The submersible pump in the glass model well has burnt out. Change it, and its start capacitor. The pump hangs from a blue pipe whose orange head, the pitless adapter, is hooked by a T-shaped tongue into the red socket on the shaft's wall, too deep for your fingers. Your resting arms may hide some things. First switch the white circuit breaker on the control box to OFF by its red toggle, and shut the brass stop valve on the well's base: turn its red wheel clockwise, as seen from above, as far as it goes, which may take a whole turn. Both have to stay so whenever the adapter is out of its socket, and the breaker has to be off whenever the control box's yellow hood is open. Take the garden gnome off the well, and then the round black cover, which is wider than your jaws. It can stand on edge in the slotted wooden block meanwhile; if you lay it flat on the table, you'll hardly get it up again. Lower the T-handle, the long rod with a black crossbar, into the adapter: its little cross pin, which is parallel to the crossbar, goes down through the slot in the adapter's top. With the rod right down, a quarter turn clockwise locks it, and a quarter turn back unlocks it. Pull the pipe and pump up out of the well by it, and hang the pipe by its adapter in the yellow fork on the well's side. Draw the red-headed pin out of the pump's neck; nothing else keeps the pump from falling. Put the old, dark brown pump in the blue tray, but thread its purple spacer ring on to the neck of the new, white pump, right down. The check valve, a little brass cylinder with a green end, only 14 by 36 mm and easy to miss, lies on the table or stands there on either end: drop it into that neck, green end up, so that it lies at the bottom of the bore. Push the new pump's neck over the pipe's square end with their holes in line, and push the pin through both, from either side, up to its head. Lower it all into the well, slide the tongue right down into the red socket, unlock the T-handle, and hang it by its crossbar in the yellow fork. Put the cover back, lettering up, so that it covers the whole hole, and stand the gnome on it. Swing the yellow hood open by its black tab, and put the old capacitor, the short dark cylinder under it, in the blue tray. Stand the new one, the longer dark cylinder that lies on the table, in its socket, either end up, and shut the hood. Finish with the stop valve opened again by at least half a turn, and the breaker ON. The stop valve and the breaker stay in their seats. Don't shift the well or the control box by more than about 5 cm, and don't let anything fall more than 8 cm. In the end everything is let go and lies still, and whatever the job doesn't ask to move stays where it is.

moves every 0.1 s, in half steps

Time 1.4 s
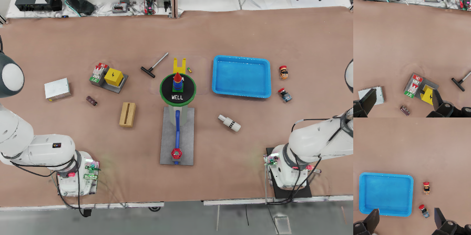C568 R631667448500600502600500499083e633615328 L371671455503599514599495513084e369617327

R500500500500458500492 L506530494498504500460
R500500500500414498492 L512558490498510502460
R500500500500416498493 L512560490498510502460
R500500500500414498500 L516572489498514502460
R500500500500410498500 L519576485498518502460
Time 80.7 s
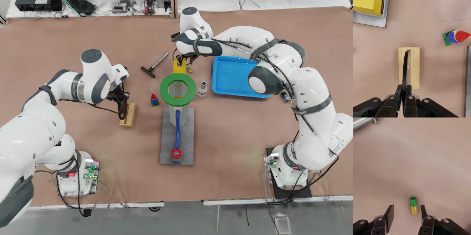C568 R511769441501599489587504549042e584661362 L428736364500600500600500492006e390622261

R511474522
R511478518
R511482514
R510484510
R510486508
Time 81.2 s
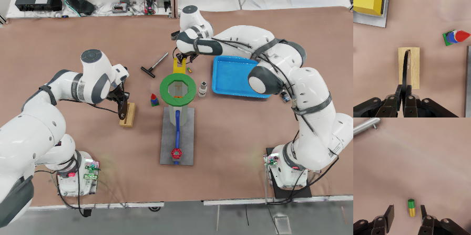C568 R511768443501600491587504549042e584660362 L428736364500600500600500492006e390622261

R510486506
R510486506
R510486506
R510486506
R510486506
R508486504
R508488502
R506492500
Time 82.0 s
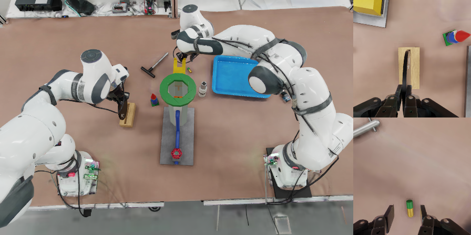C568 R511766444502600492587503549042e584660362 L428736364500600499600500492006e390622261

R506494498
R506496496
R506496496
R506496496
R506496496
R506496496
R506496496
R506498496
R504498496
R504500494
R502500494
R502500494
R504518488486496497500 L502510502500496500494
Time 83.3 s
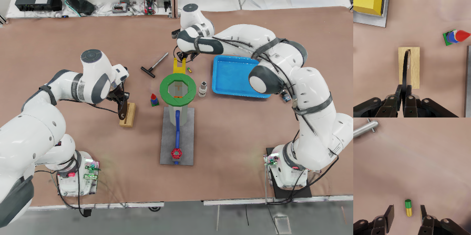C568 R513766444502600491587502549042e584661362 L428736364500600499600500492006e390622261

R507534482474492495500 L502522504502494502494
R501548484474490497500 L502526504
R488560496480492501500 L502528504502494502494
R480566499486494505500 L502526506502494500494
R476554499490494506500 L500522508504492500494
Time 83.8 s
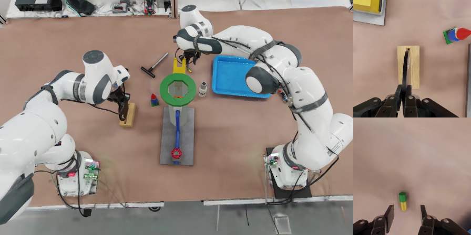C568 R517772441508598481586503551042e584667365 L429738364500600498600500491006e391622263

R474542497492496508500 L500518508504492500494
R476532495494496508500 L500518508504492500494
R478528495494498508500 L498518506504492500494
R480530495496498508500 L498518506504494500494
R480532495496498508500 L498518506506494500494
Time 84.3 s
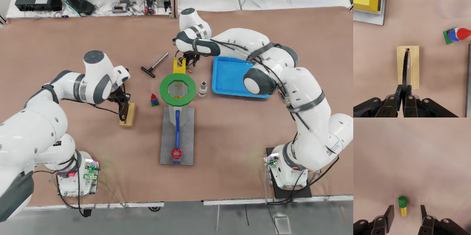C568 R516776440509597480585503552042e583671366 L429739364500600498600500492006e391621264

R478532495496498508500 L498518506506494500494
R478528497496498510500 L498518506506492502494
R476524499498498510500 L498520504504492502494
R476520499498498510500 L498520506504492500494
R476518501498498510500 L498518506504492500494
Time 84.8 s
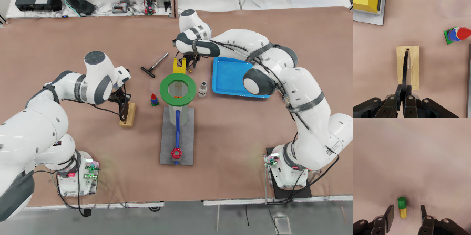C568 R516777440509597479585503552042e583671366 L429739364500600498600500491006e391621264

R476518499498498510500 L498516506504492500494
R476518501498498510500 L498514506504492500494
R478518501498498510500 L498514506506492500494
R478518501498498510500 L498514506506492500494
R478518501498498510500 L498514506506492500494
R478518501498498510500 L498514504504492500494
R478518501498498510500 L498514504504492500494
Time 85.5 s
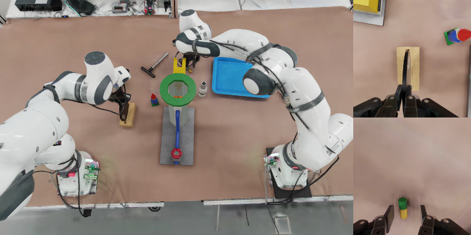C568 R516777440509597479585504552042e583672366 L429740364500600498600500492006e391621265

R480518499498498508500 L498512504504494500494
R484514501498500506500 L498510504504494500494
R490506502 L498510504504494500494
R492502502 L498510502502494500494
R492498502 L498508502
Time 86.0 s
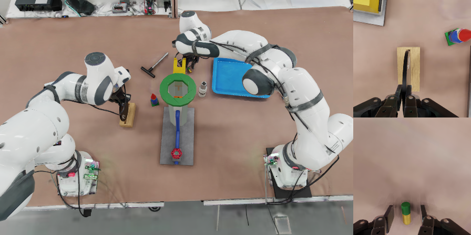C568 R514779440506597478585506553042e583673367 L429740364499600499600500492006e391621265

R492498502 L500508502
R494498502 L500508502
R494500502 L500508502
R494500500 L500508502
R494500500 L500508502
R494500500 L500508502
R494500500 L500506502
R494500500
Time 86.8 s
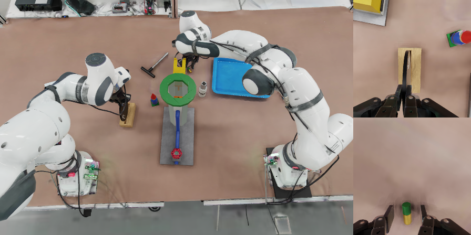C568 R514779440506597478585506553042e583673367 L428741365499600499600501494006e392621265

R496500500
hold
hold
hold
hold
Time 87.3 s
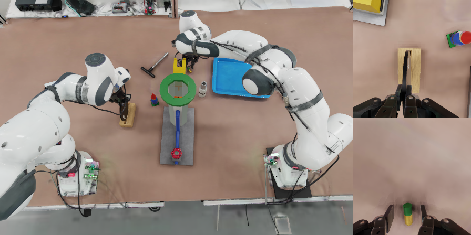C568 R514779440506597478585507553042e583673367 L429741365499600499600501495006e392621265

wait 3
R500500502 L502500498
R498498502 L502500498
R498498502 L502500500
R500500500
hold
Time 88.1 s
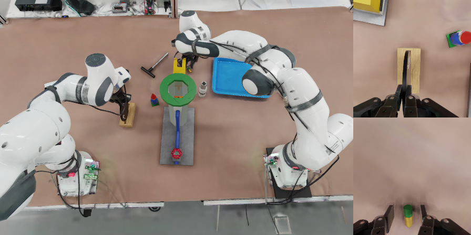C568 R513779440505598479585507553042e583674367 L429741365500600499600500495006e392621265

hold
hold
R502498498
R502498498
hold
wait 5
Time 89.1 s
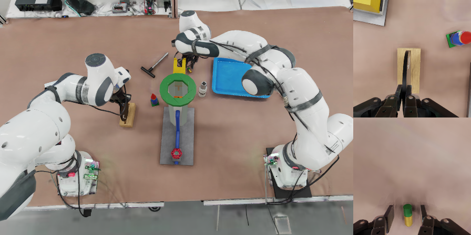C568 R513779440505597478585507553042e583674367 L429741365500600499600500495006e392621265

R500498500500500500460 L502502500
R500498500500500500460 L502504500
R500500500500500500460 L502508500
R500500500500500500475 L500510500
R500500500500500500486 L500512500
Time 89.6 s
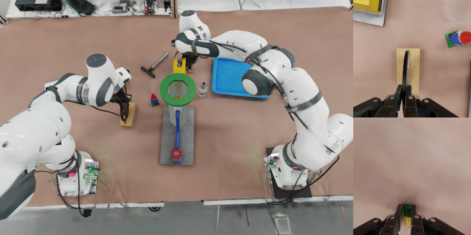C568 R513779440505597478585507553013e583674367 L429742365499600500600501494006e392621266

R500500500500500500486 L498514500
R500500500500500500486 L498514500
L498516498
R502470498502496502490 L498516498
R502440496504490506490 L496516498
R502442496504492504490 L496516498
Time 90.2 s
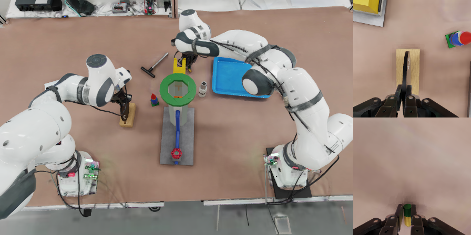C568 R512777441504598479583508555013e583673367 L429742365499600500600501494006e392620266

R508430488510482510490 L496516498
R517430479513472516490 L496516498
R523430469517464521490 L496516496
R534426459517460521490 L496516496
R540424451517458521490 L496516494
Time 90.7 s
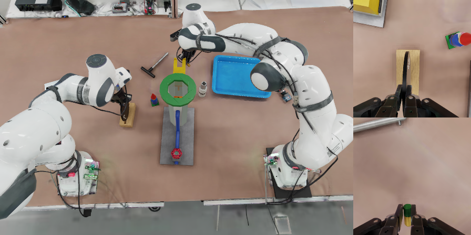C568 R510766442494599487570513570013e587659364 L429742365500600501600500494006e392620266

R542424449519458521490 L496516494e508502502
R542428449519458521490 L496516494e508502502
R542430449521458523490 L496516492
R540432449521458523490 L496516490
R540434449521458523490 L496516488
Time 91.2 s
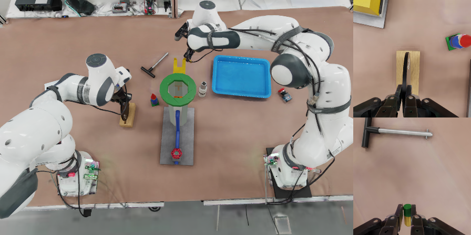C568 R511753439481598496546513588013e597643358 L429742366500600501600500496006e393621266

R540436447519458525490 L496516488
R540436447519458525490 L496516488
R542440445517460527490 L496516488
R544444444517462529490 L496516488
R546452440515464531490 L496516488
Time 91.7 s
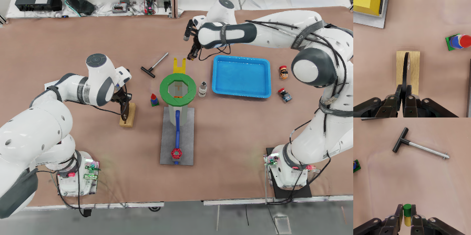C568 R513742434461592496517511598013e608632354 L429742366500600501600500496006e393621266

R550458438513464530490 L496516488
R552466436511466532490 L496516488
R552472436509468532490 L497516486
R555478432505470532490 L497516486
R555484426503470530490 L497516486
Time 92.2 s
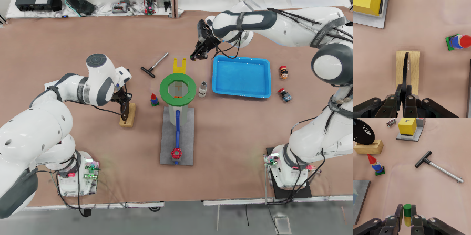C568 R516734427439578488492509599013e618627351 L429742366500600501600500496006e393621266

R555490424499472532490 L497516486
R555494422497472532490 L497516486
R555500420493474532490 L497516486
R553504418491474532490 L497516486e510506492
R549506420491474532490 L497516486e510506492
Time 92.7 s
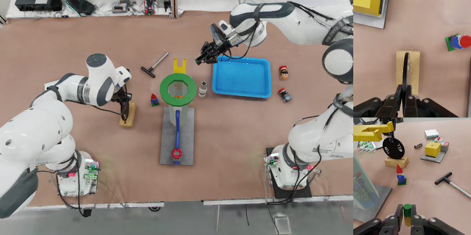C568 R522730417424558472470507595013e626626352 L430742366500600501600500496006e393621266

R545510420489474534490 L497516486
R539514421489474536490 L495516484
R535516423487474536490 L495516482
R533520425485476535490 L495514482
R529520429485478533490 L495514482
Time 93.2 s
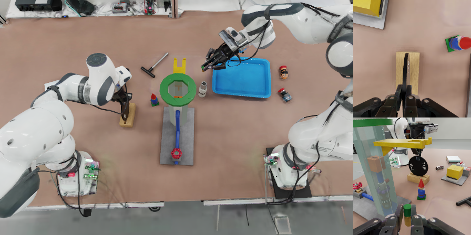C568 R528728406419536454452503587013e632630357 L430742367500600501600500497006e394621267

R522520445487484526490 L495514482
R514528456489488516490 L495514482
R509532466494492508490 L495514482
R507534468496492504490 L495514482
R509536468496492502490 L495514482
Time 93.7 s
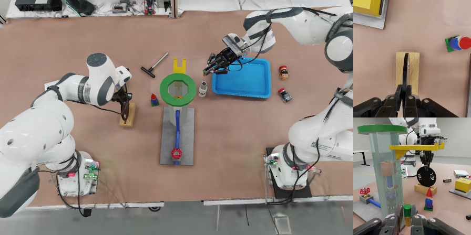C568 R530730403418523448447499585013e636635363 L430742367500600501600500497006e394621267

R511538470496492500490 L495514482
R513540470496492498490 L495514482
R515542469496490498490 L495514482
R517538471496492496490 L495514482
R517534473496492496490 L495514482
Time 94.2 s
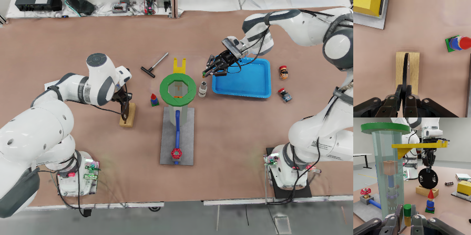C568 R529733402418519447445498584013e637638366 L430742367500600501600500497006e394621267

R517530475496494494490 L493514482e511510484
R517528475498494492490 L493514482e511510484
R517526473498494492490 L493514482
R517526473498494490490 L493514480498506502494
R517526471498494490490 L493514480498506502494
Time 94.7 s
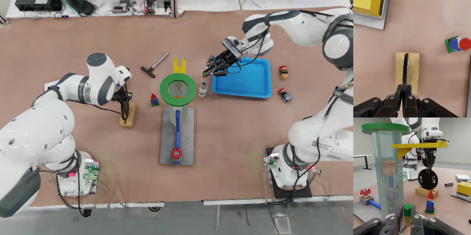C568 R530733402417518447445498584013e637639367 L430742367500600501600500497006e394621267

R517526473498494490490 L493514478498506502494
R517526471498494490490 L493514478498506502494
R517526471498494490490 L493514480496506502494
R517526471498494490490 L493514480496506500494
R517526471498494490490 L493514480496504500494
R517526471498494490490 L493514480
R515524475496494492490 L493514478
R511520478496496492490 L493514478496506502494
R507514486496498494490 L493514478496506502494
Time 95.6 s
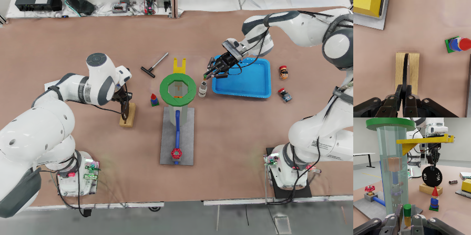C568 R531735399419520444443498582013e637639367 L430742367500600501600500497006e394621267

R504508490 L493514478496506502494
R502506490 L493514478496506502494
R502506492 L493514478496506502494
R502506492 L493514478496506502494
R502506492 L493514478496506502494
R502506492 L493514478496506502494
R502506492 L493514478496506502494
R502506492 L493514478496506502494
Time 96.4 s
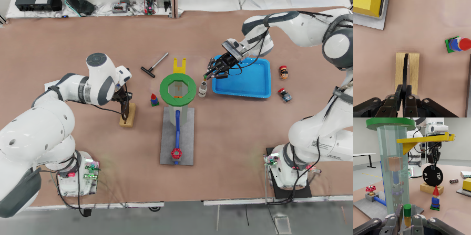C568 R531736399420520444443500582013e637639367 L430742367500600501600500497006e394621267

R502506494 L493514478496506502494
R500504496 L493514478496506502494
L493514478496506502494
L493514478496506502494
L493514478496506502494
R498508500 L493510480496506502494
R498514500 L493508482496506502494
R496518502502502500490 L491506484496506500494
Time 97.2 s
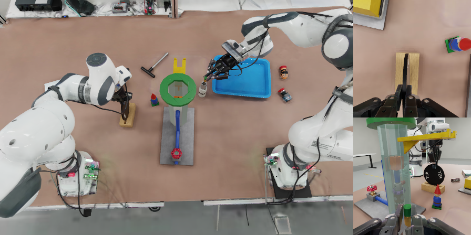C568 R532737398420520443442501582013e637640367 L430742367500600501600500497006e394621267

R496522502 L491502486496506500494
R496524504 L490498488496506500494
R496524504 L490494490496506500494
R496522504 L490488492496508500494
R496518504 L490488492496508500494
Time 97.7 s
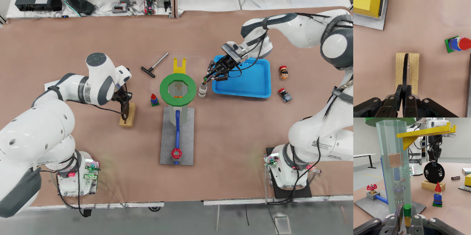C568 R532739398420520444443503582013e637640368 L430742367501600501600499496006e395621267

R496514506 L490490492496506500494
R496510506506500502490 L490490492496506500494
R496508506506500502490 L490488492498506500494
R496508506506500502490 L490488492498506500494
R496508508506500502490 L490488492498506500494
R496508508506500502490 L490488492
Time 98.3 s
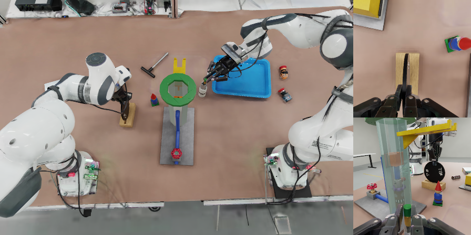C568 R532740397420521443443502582013e637641369 L430742367501600501600499495006e395621267

R496506506 L490490492
R496504506 L490488492
R496504508 L492488496
R496504508 L492488498
R496504508 L492488500
R496504508 L492488500
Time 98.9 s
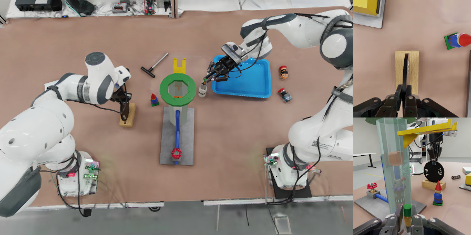C568 R532740397420521444443502582013e637641369 L430743366501600499600498494006e394621267

R496504508 L492488500
R496504506 L492488500
R496502506 L492488500
R496500506 L494488500
R496500506 L494490500
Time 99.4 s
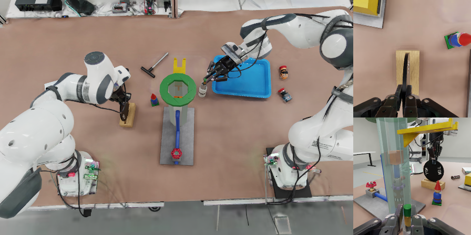C568 R532741398420521444443501582013e636641369 L429742366501600499600499493006e395621266

R496500506 L496494500
R496500506 L498498500
R498500504
hold
hold
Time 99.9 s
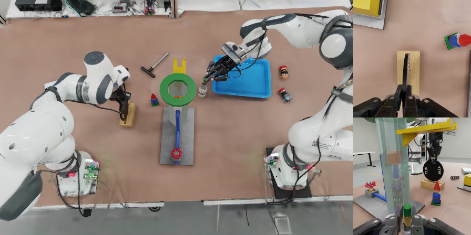C568 R531741398420521444443500582013e636642369 L429741367501600500600499493006e395622265

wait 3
R500502500 L498502500
R500508500
R500512500 L498504500
R500516500 L498504502
R500518500 L498506502
R500520500 L500506502
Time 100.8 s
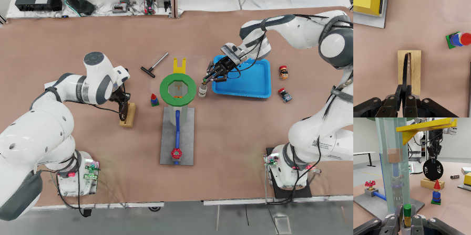C568 R531743398420521444443500582013e637643370 L428742366501600499600499493006e395622265

R500520502 L502506504
R500516502 L502508504
R500510502 L502508504
R500504500 L502510506
L502512506
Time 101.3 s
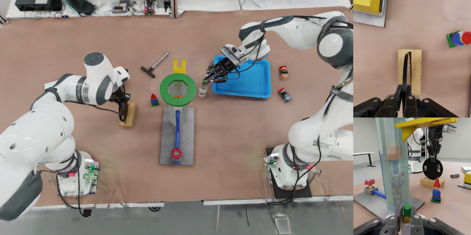C568 R531745398420520444443500582013e637644371 L428742366501600499600499493006e395622265

L504512508
L504512508
L504510508
L504510508
L506508508
L506508508
L506508508
L504508508
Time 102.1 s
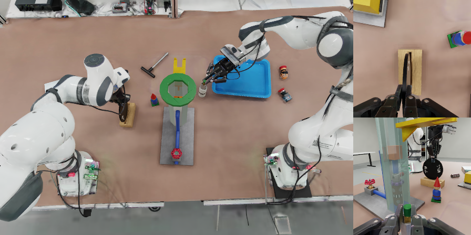C568 R531745398420521444443500582013e637644371 L428743366500600500600500493006e395622264

L504508508
L504508506
L504506506
L504506506
L504506504
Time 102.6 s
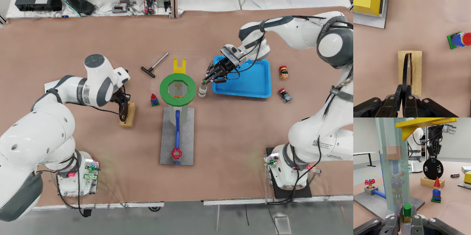C568 R531745398420521444443500582013e637644371 L428743366500600501600500493006e395622264

L504506504
L504506504
L504506504
L504506504
L504506504
L504506502
L504504502
L504504500
L504504500
L504504500
L504504500
L504504500
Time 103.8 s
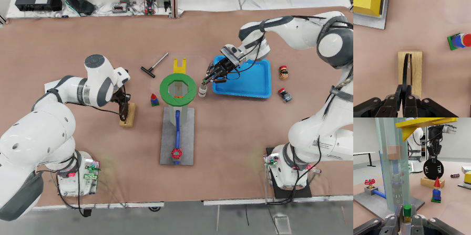C568 R531745398420521444443500582013e637644371 L428744366500600501600500493006e395622265

L504504500
L504502500
hold
hold
L502496502
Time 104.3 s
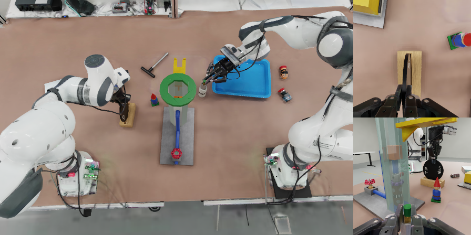C568 R531745398420521444443500582013e636644371 L428744366501600500600499494006e395621266

L502496502
L502496502
R500502500500502500531 L502506502
R500502500500502500531 L502516502
R500500500500500500531 L502526500
R500500498500500500522 L502532498
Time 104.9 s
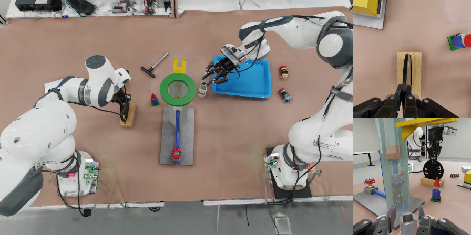C568 R531745399420521444443500582040e636644371 L428746367501600501600500493006e396621268

R500500498500500500509 L500536496
L500536496
L500526496
L500516496
R510474504 L500508496
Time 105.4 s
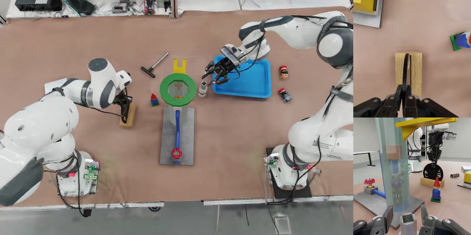C568 R531745399420521444443500582044e636644371 L428751367501600500600499493006e396619273

R520448513 L500504496
R525436515 L500502496
R528424513
R526428509496502498500
R520436503
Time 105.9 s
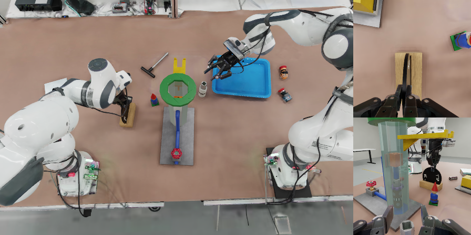C568 R534736402420524444442498582044e637638366 L428751367501600500600499493006e396619273

R516446497496502498500
R512454492
R510460492494502500500
R508464492492502500500
R506466492492502500500
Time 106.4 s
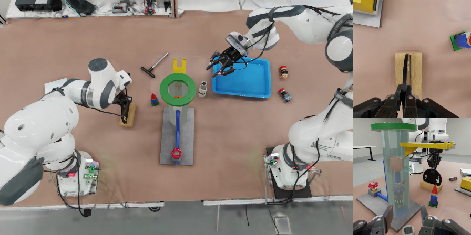C568 R536730402421526444441497581044e636634362 L428751367501600500600499493006e396619273

R506466494492502500500
R506466494492502500500 Le510506490
R506470494492504502500 Le510506490
R506474492492504502500 L500502496
R504480492492504502500 L498502496
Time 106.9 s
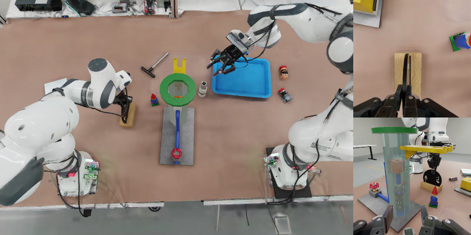C568 R536728402422528444441497581044e636632360 L429751367501600500600499494006e396619273

R504482492492504502500 L498502496
R502484492490504504500 L498502496
R502484494490504504500 L498502496
R502484494490504504500 L498502496
R500482494492504504500 L498502496
R500482494492504504500 L498502496
R500482494492504504500 L498502496
R500482496492504504500 L498502496
R500482496492504504500 L498502496
R500484496492504504500 L498502496
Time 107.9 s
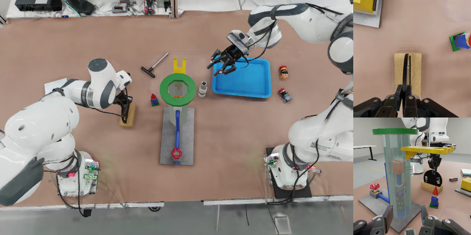C568 R537727402422527444441498581044e636632360 L429751367501600500600499493006e396619273

R500486496492504502500 L498502496
R500488496492502502500 L498502496
R498488498494502502500 L498502496
R498488498494502502500 L498502496
R498488498494502502500 L498502496
R498488498494502502500 L498502496
R498488498494502502500 L498502496
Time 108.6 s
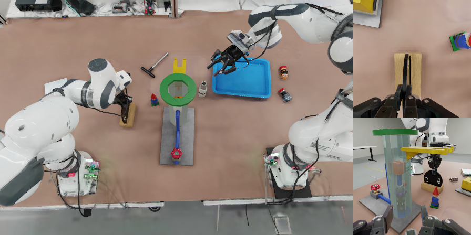C568 R537727402422527444441499581044e636632360 L429751367501600500600499493006e396619273

R500488500494502502500 L498502496
R500490500496504504500 L498502496
R500492502 L498502496
R500494500 L498502496
R498494500 L498502496
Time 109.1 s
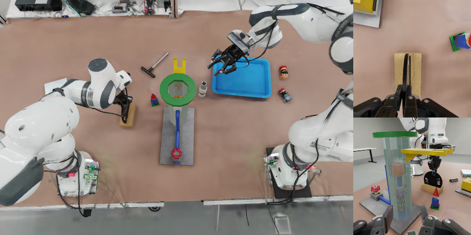C568 R537726402421526444442500581044e637632360 L429751367501600500600499493006e396619273

R498494500 L498502496
R496494500 L498502496
R498494500 L498502496
R498496500 L498502496
R498496500 L498502496
R498496500 L498502496
R498496500 L498502496
R498496502 L498502496
R498496500 L498502496
L498502496
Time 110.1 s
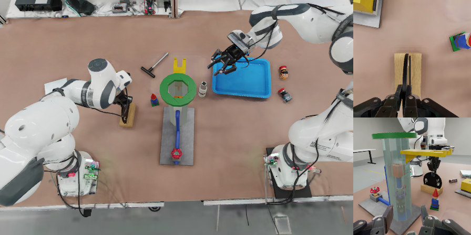C568 R537726401421525444442500582044e637632360 L429751367501600500600499493006e396619273

L498502496
L498502496
R496492504500498500500e496498498 L498502496
R488472510502496496500e488492492 L498502496
R473440519506492488500e475484481 L498502496
R455398528509486480500e457474468 L498502496
R435356530515482473500e442464454 L498502496
